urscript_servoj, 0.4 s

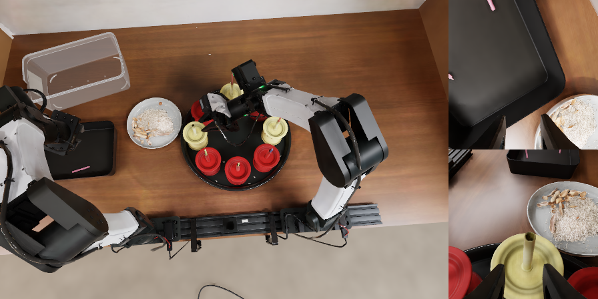R joints 27 108 63 -19 -59 -59, 283 55 125, -18 88 -44, 98 19 -2, 29. L joints 34 86 65 -53 7 -32, 272 413 140, 30 5 -95, 87 -41 25, 24. Camera -8 11 812, 29 -1 -96, -7 -100 -1
servoj([0.4694, 1.8868, 1.1051, -0.3296, -1.0361, -1.0222]) # right
rq_move(175) # right
servoj([0.5921, 1.4998, 1.1298, -0.9219, 0.1289, -0.5556]) # left
rq_move(190) # left

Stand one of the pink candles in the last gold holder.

rq_move(172) # right
servoj([0.6895, 1.8354, 1.4761, -1.0956, 0.1191, -0.5984]) # left
